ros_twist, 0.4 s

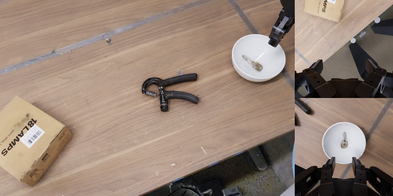R 473 -466 170, 0 0 -100, 48 -88 0, 36. L 323 251 305, -4 0 -100, -66 -75 2, 85. Camera 149 15 802, 41 -18 -89, -40 -92 0

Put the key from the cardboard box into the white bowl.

finished: true
